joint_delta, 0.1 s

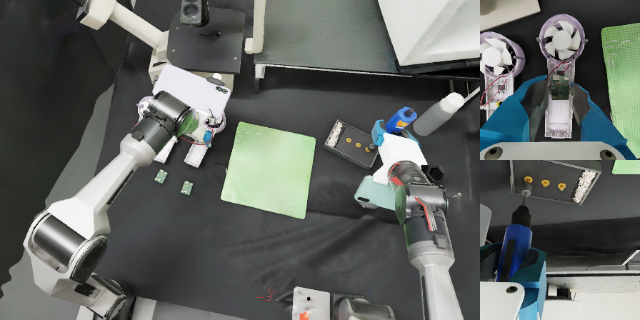R joints -1 72 -49 -8 28 -32, 411 -338 153, 71 -10 -70, 15 99 1, 32. L joints -24 103 -89 8 62 124, 409 105 56, 32 -9 -94, -29 -96 0, 18. Camera 58 -14 881, 33 2 -94, 7 -100 0

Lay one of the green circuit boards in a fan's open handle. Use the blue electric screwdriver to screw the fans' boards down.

R499504508500490497468 L504520490498495512482
